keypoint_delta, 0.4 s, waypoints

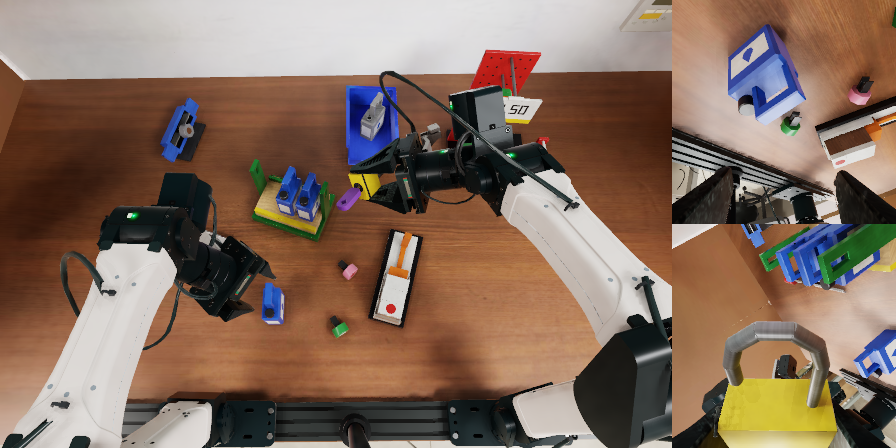R 38 553 293, -90 43 9, 32 78 -53, 44. L -131 636 144, 44 90 -6, 57 -23 79, 56. Camera 790, -1 93 37, 100 1 0

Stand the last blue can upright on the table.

R500500500504510493496490507 L535482481441527503408513578
